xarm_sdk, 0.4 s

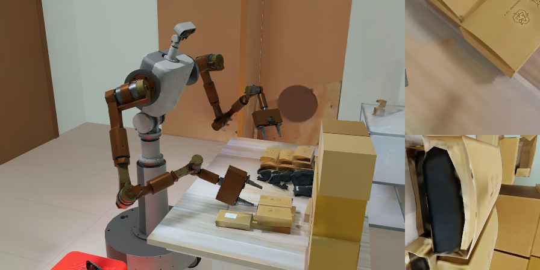R 673 -255 74, 92 21 -34, 33 7 94, 83. L 587 364 123, 43 -44 -79, -72 -70 0, 84. Base. Camera 1066 -1714 892, -38 86 -34, 92 40 0
right.set_servo_cartesian([672.8, -255.0, 73.9, 109.9, -0.6, 102.6])
right.set_gripper_position(844)
left.set_servo_cartesian([586.6, 364.2, 123.1, -179.9, -37.6, -46.0])
left.set_gripper_position(847)
base.move(0.0, 0.0, 0.0)

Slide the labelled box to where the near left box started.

right.set_servo_cartesian([662.2, -257.7, 90.6, 110.0, -0.5, 102.6])
right.set_gripper_position(848)
left.set_servo_cartesian([586.5, 364.4, 123.1, -179.8, -37.6, -45.9])
